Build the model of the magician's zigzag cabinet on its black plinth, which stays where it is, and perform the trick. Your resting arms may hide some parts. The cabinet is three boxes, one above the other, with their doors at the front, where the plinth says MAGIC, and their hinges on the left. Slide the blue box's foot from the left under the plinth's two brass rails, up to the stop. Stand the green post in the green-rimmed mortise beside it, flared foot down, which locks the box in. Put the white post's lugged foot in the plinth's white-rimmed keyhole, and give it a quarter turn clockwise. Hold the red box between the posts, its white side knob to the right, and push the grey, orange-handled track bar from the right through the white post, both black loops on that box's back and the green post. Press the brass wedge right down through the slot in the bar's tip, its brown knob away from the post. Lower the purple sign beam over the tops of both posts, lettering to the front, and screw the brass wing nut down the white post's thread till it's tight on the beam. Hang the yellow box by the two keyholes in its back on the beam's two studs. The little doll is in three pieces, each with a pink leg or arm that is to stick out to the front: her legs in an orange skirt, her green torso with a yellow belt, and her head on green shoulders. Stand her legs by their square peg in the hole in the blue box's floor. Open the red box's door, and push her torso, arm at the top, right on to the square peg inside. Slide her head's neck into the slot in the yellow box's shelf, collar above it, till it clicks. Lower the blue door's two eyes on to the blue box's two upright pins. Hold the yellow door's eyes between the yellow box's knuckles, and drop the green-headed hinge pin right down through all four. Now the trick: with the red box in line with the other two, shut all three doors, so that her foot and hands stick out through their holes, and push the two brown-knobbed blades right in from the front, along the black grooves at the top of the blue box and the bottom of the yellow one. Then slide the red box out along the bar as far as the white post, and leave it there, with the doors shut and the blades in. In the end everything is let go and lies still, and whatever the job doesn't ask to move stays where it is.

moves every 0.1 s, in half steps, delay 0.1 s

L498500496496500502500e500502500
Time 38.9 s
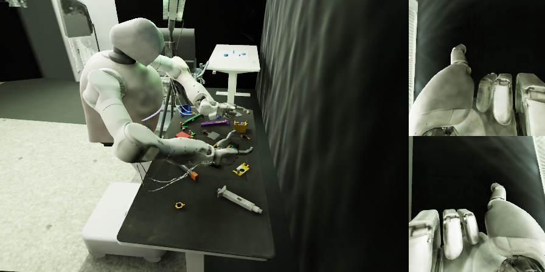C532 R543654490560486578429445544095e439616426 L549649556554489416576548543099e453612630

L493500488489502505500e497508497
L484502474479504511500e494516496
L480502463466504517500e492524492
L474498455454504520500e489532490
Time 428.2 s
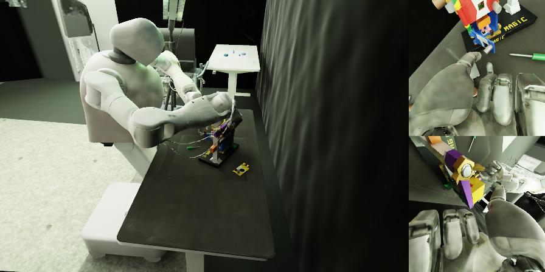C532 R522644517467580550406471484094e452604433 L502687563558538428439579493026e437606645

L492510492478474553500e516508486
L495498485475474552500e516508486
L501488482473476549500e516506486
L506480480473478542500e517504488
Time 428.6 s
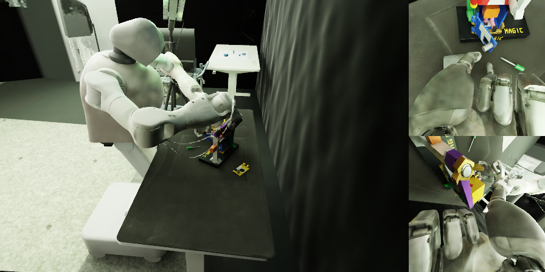C532 R522644517467580550406471484094e452604433 L500690562555547431419550470026e440608643

L508478479474480535500e513504490
L508480483481486526500e509504492
L507486490489492514500e507502495
L503494497495498504500e504500498
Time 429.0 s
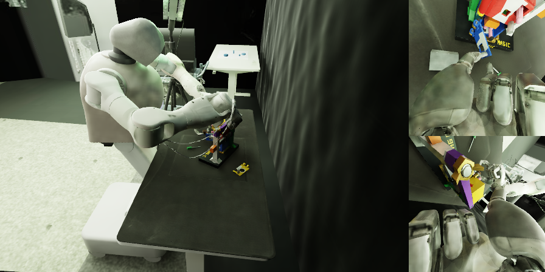C532 R522644517467580550406471484094e452604433 L501686557552549430415519451026e443608641

hold
hold
hold
hold
L500502500500500500540
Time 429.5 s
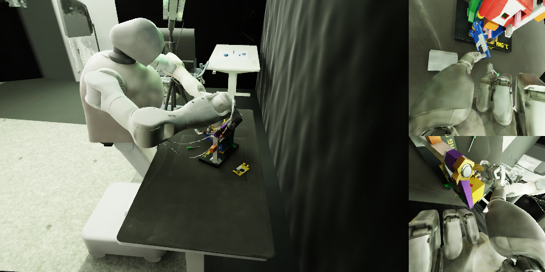C532 R522644517467580550406471484094e452604433 L502685557551549429415517450026e443608641

L500502500500500500540
L500500500500500500540
L500500500500500500530
L500500500500500500516
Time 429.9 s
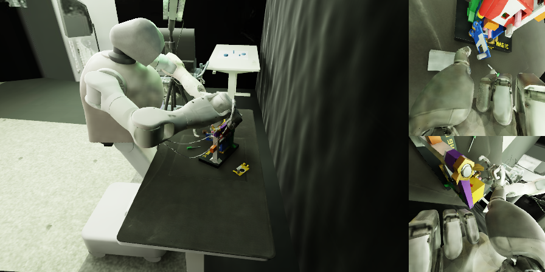C532 R522644517467580550406471484094e452604433 L502685557551549429415518450082e443608640

L500500500500500500505
hold
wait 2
L501504488
L506506478
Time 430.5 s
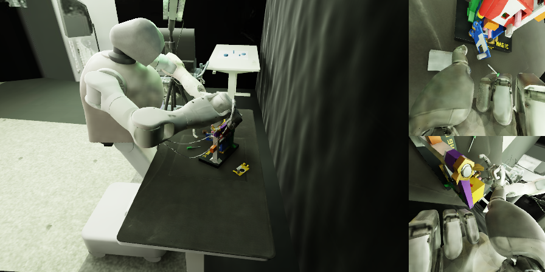C532 R522644517467580550406471484094e452604433 L502686557551549429415518450092e444608640

L506506473
L504506474e526490484
L505506476e528486484
L510504478
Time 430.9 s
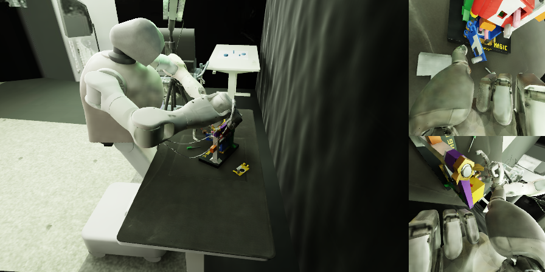C532 R522644517467580550406471484094e452604433 L503687551551549429415517451092e447609637

L504504485
L503504486
L504504483e520488487
L504504483498498501500e522484486
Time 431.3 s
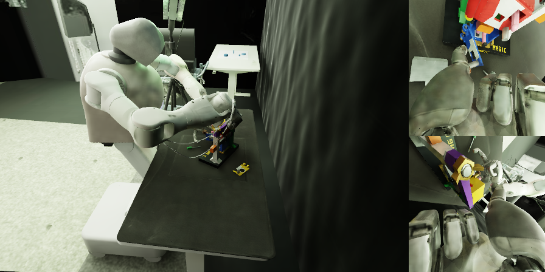C532 R522644517467580550406471484094e452604433 L503688548551549429415517451092e450609635

L505500491
L500500491
L499498487
L499498487e514488492
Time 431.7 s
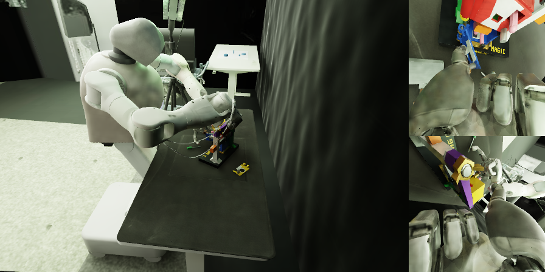C532 R522644517467580550406471484094e452604433 L504689545551549429415517450092e453607633

L500500489e516484491
L500498489
L500498489
L500500491
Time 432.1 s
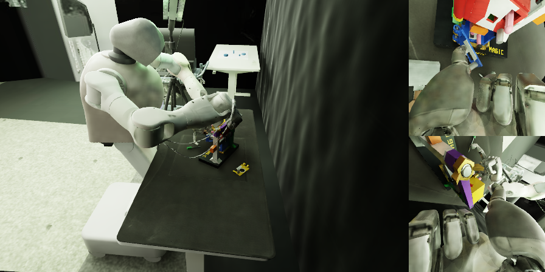C532 R522644517467580550406471484094e452604433 L503689543551549429415517450092e455606632

L501500493
L499500494e512486493
L499500494e514484492
L502496495
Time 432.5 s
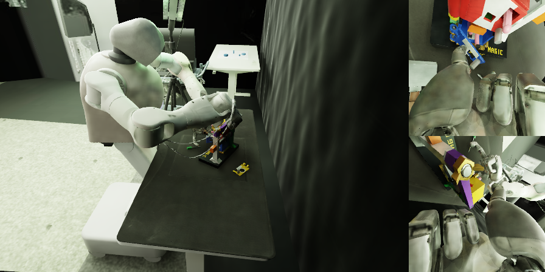C532 R522644517467580550406471484094e452604433 L503689542551549429415517450092e456605631

L502498495
L501500493
L501500493
L503500492
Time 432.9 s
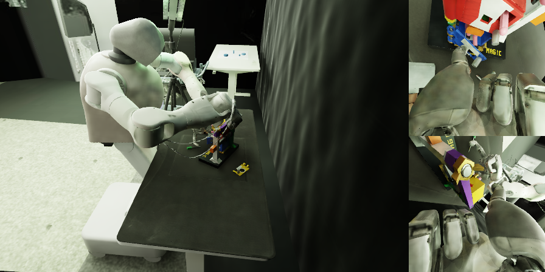C532 R522644517467580550406471484094e452604433 L503689540551548429415517450092e457604630

L503500492e513488490
L501500493e513486490
L503498492
L503498497
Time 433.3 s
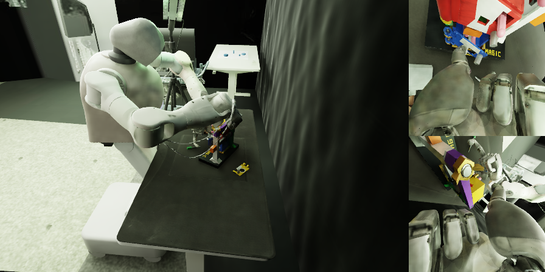C532 R522644517467580550406471484094e452604433 L503689539551548429415517450092e459603628

hold
hold
hold
L501500497
L502500495
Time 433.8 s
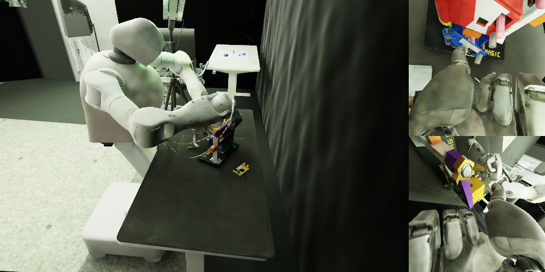C532 R522644517467580550406471484094e452604433 L504689539551548429415517450092e459603628

L504500494
L503500492
L500500496
L501500497
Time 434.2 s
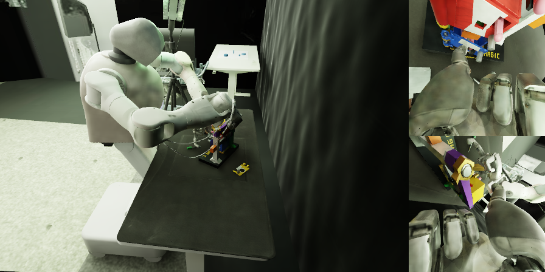C532 R522644517467580550406471484094e452604433 L504688537552548429415517450092e460603627

L502500495e510490489
L503500492e512490488
L506500493
L502500495
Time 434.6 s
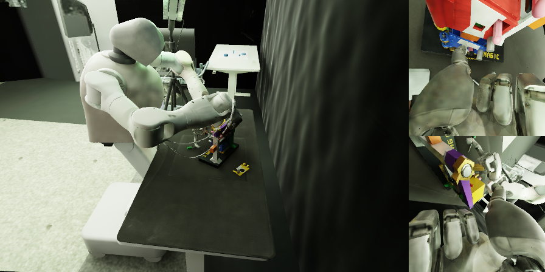C532 R522644517467580550406471484094e452604433 L505689536552548429415517450092e461602625

L502500495
L504500494
L504500494
L505500496
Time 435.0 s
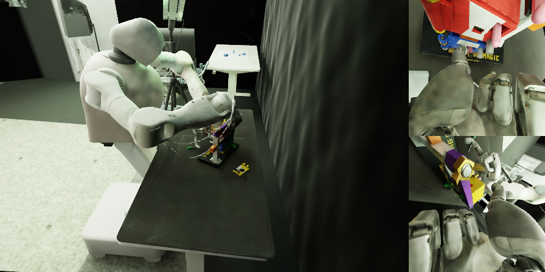C532 R522644517467580550406471484094e452604433 L506689536552548429415517450092e462602625

L500500500
L500500500
hold
hold
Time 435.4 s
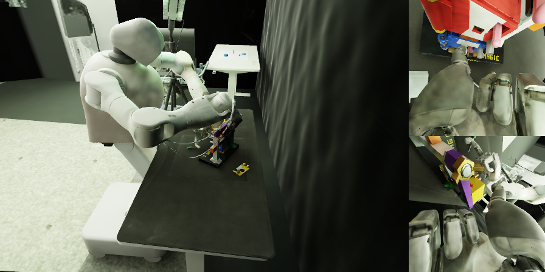C532 R522644517467580550406471484094e452604433 L506689536551549429415517450092e461601625

L488474516
L476448535
L487468525
L497492508
hold
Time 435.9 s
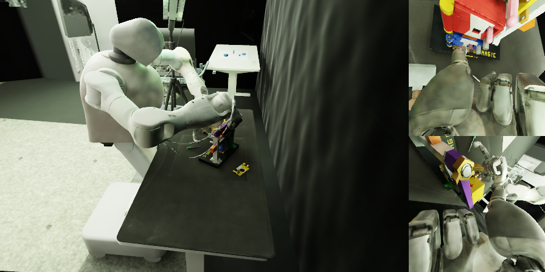C532 R522644517467580550406471484094e452604433 L503682540552548429415517450092e459597630

hold
hold
R500500500503500501500e500500500
R499498503505500502500e500502500
R499494507508502503500e500502500
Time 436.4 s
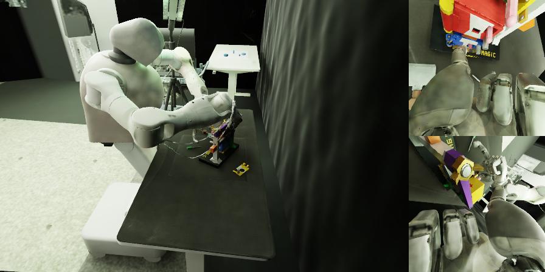C532 R522644517467579551406471484094e452604433 L503682540552548429415517450092e458597631

R499490512511504506500e500504500
R497488514514504507500e498504501
R499486518519504509500e498506501
R500482520522506510500e498506501
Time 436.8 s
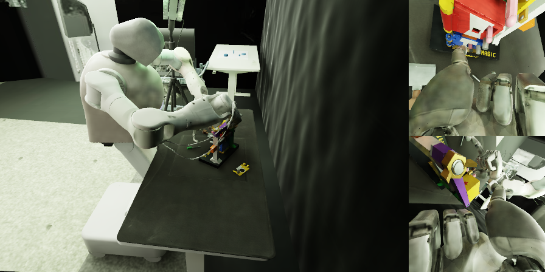C532 R522642520465572559407468483094e451605433 L503682540552548429415517450092e458597631

R501478522525508511500e497508499
R503474521527510512500e497508499
R504470520531510515500e496508500
R507468516533512516500e496510500
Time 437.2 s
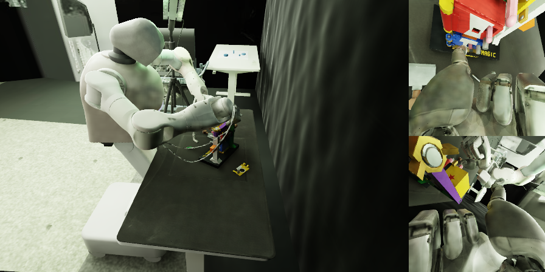C532 R522636525463556574409463482094e451607433 L503682540552548429415517450092e458597631

R511466515533514516500e496510500
R516462511536516517500e496510500
R520460506537518521500e496512500
R525460502538520523500e496512500
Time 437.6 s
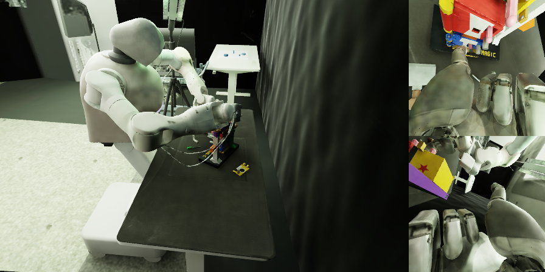C532 R525628528466528590413455481094e450609433 L503682540552548429415517450092e458597631

R531460495541520524500e496512500
R536462487542522525500e494514501
R540466481540524526500e494514501
R545472474541526528500e494514501
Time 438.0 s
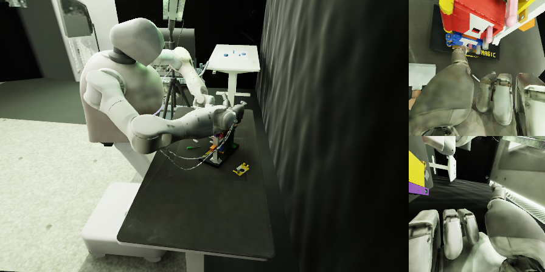C532 R532619527480494598419445479094e449612433 L503682540552548429415517450092e458597631

R550476465541528530500e494514501
R551484458540528533500e493514499
R553494451539528535500e493514499
R554504444539528535500e491514500
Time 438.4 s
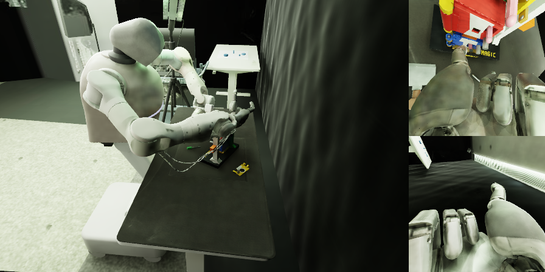C532 R543613519505461592429433476094e447615433 L503682540552548429415517450092e458597631

R552514440540528537500e491514500
R551524436539530540500e491514500
R547534433537530540500e491514500
R543546433537528540500e491514500
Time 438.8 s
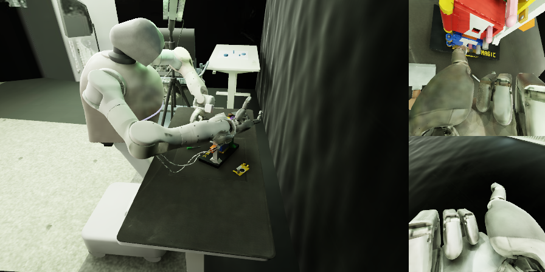C532 R555617505538442572445423468094e446618433 L503682540552548429415517450092e458597631

R537556434538526542500e492514501
R529564437537526545500e489516500
R523572442535524546500e489514500
R515578445535522546500e491514500
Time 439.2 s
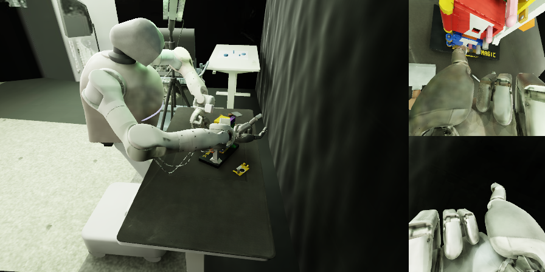C532 R563629491570444544464419454094e443621433 L503682540552548429415517450092e458597631

R509582450534522544500e489514500
R500586456534520544500e489512500
R493586464534516544500e489512500
R486586469534516544500e489512500
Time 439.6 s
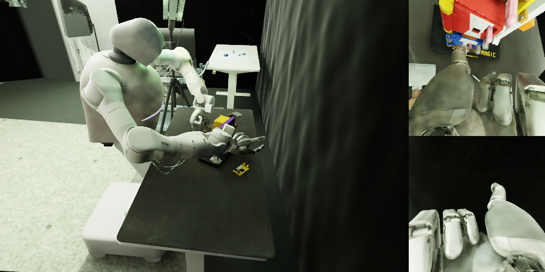C532 R565648480591463519483425436094e441624434 L503682540552548429415517450092e458597631

R480582478534514544500e489512500
R476580484534512542500e489512500
R472576490532510538500e491510500
R468568497532508538500e491510500
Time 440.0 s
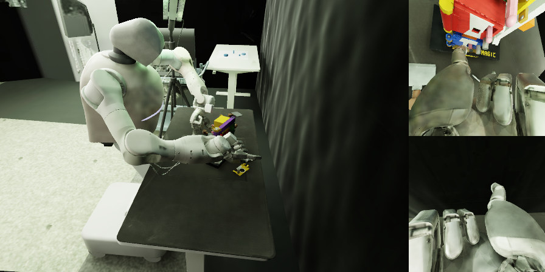C532 R560666476600492504498442419094e439627434 L503682540552548429415517450092e458597631

R468562501533508536500e491510500
R466556506531508532500e491510500
R465550509529506531500e491508500
R467544510528504529500e491508500
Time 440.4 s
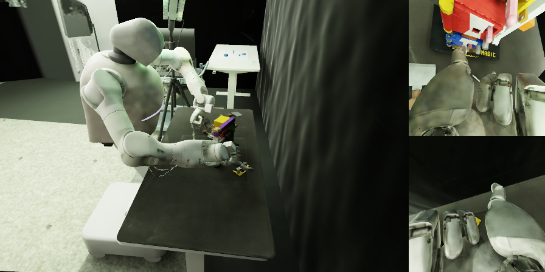C532 R553679477598518499506465407094e437629434 L503682540552548429415517450092e458597631

R468536512529504527500e492508501
R470530515527504523500e491508500
R473526512524504520500e494506501
R474520511522502521500e494506501
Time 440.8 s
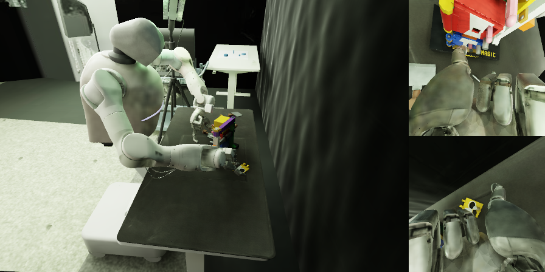C532 R546687480593536503508487401094e436630434 L503682540552548429415517450092e458597631

R477516512521502517500e494504501
R481514512519502514500e496504500
R482510510516502512500e496504500
R486506508513502510500e496504500
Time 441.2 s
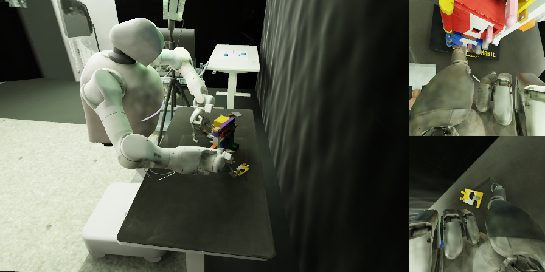C532 R541690483588546508507503400094e434631434 L503682540552548429415517450092e458597631

R489506505510500507500e497502499
R493504503507500506500e498502501
R496504502e498502501
Re500500500
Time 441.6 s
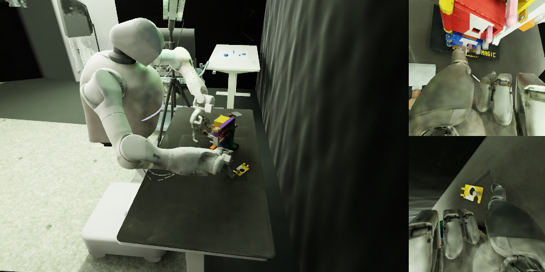C532 R540691484586550510506511401094e434632434 L503682540552548429415517450092e458597631

hold
hold
hold
hold
R499500498500500500460
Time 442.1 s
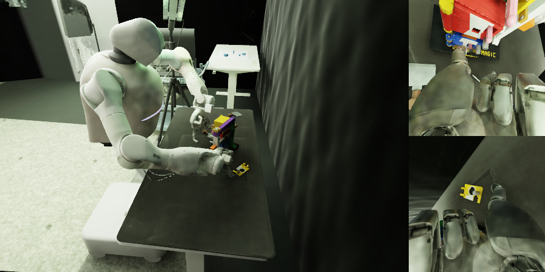C532 R539691484586550510506511401094e434632434 L503682540552548429415517450092e458597631

R500500500500500500460
R500500500500500500462
R498500501500500500477
R498500501500500500493
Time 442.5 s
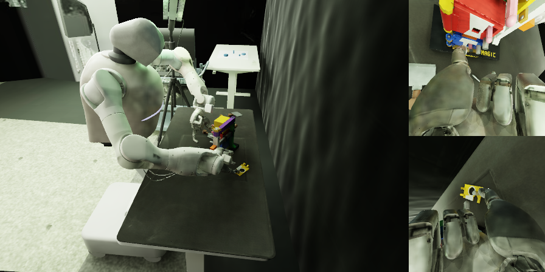C532 R539691484586550510506511401033e434632434 L503682540552548429415517450092e458597631

hold
hold
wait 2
R506510499
R515520500
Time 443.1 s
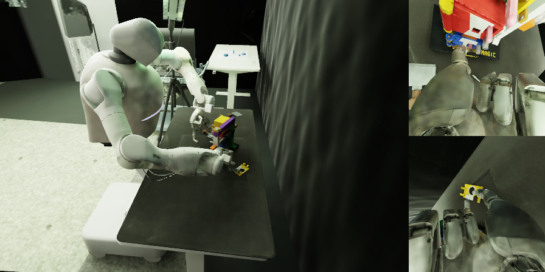C532 R540692484586550510506511401028e434632434 L503682540552548429415517450092e458597631

R513516505
R511514504
R512514503501500502500
R511514506
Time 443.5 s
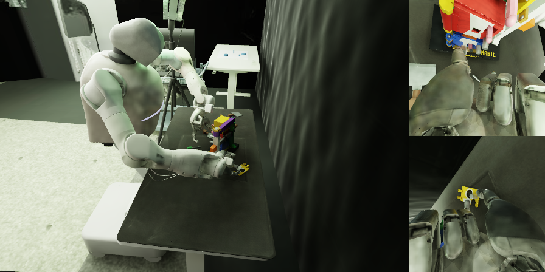C532 R542696484586550510505511401028e437633438 L503682540552548429415517450092e458597631

R507508506
R502502504
hold
R500506504500500500491
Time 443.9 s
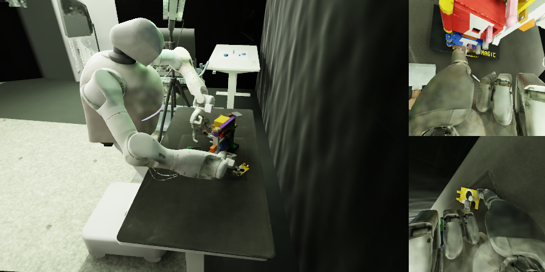C532 R544697484586551510505511401028e438633440 L503682540552548429415517450092e458597631

R501512506500500500491
R501508502500500500478
R500500500500500500481
R500500500500500500492
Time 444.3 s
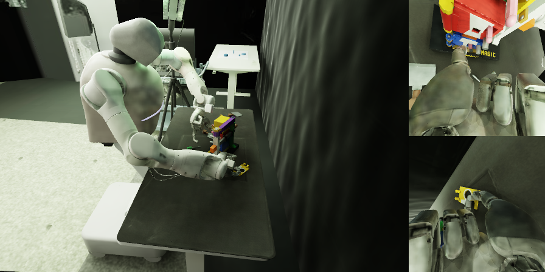C532 R544698485586551510505511401010e439633440 L503682540552548429415517450092e458597631

R500500500500500500492
R500500500500500500492
R500470500
R500440500
R503462497
R503492497
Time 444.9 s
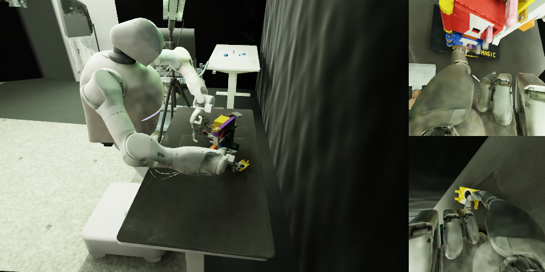C532 R544691485586551510505511401010e437632438 L503682540552548429415517450092e458597631

hold
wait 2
L507496516502498499500e495494509
L524482559502492495500e479480531
L541462609504484489500e453464558
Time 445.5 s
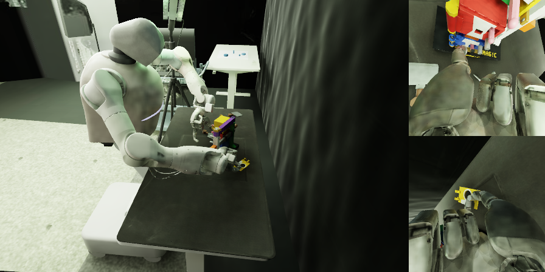C532 R544691485586551510505511401010e437632437 L504681543553548430416518449092e456596633

L545444644505478487500e429454572
L537434660505476487500e411454576
L523432658503474486500e401458567
L511436639503476486500e401466554
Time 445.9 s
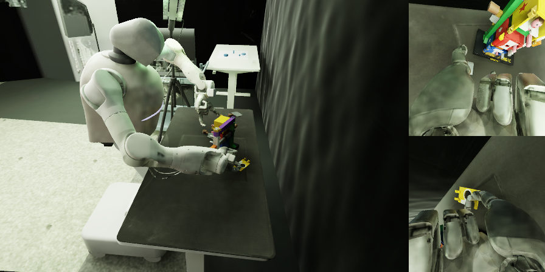C532 R544691485586551510505511401010e437632437 L512669574568545442427527437092e442587646

L503448606501480488500e416480539
L498468564499488494500e448490521
L498488525e479496507
hold
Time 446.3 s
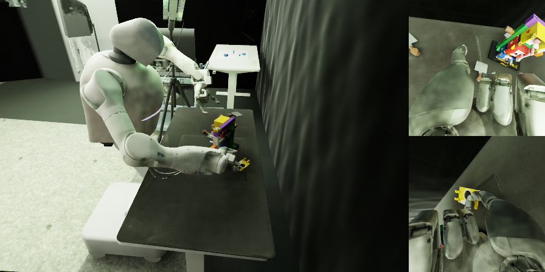C532 R544691485586551510505511401010e437632437 L513659593577540450437532429092e427583654

hold
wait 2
R503482501498496495493e499496494
R511436506495488483493e500482480
R518380512489478470493e503462466
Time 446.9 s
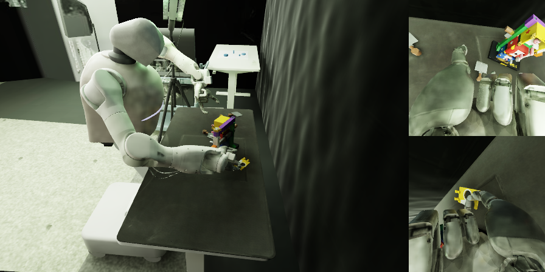C532 R545687486587547511508509401010e437630436 L513659593577540451438532429092e427583654

R512340517484470459493e500448454
R494322522480464454493e493440449
R473324523476464454493e487438449
R458342523474466457493e481440452
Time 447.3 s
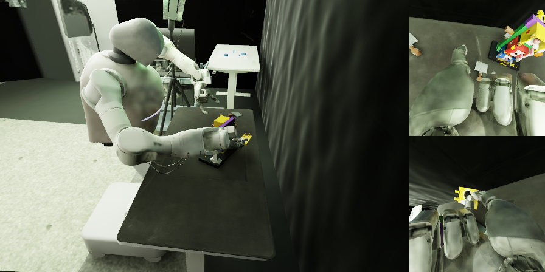C532 R545652491593521529532489406010e437620427 L513659593577540451438532429092e427583654

R449370522477470462493e478446459
R453408516481478471493e480460469
R469448509488488483493e486476482
R488482503496496495493e495492493
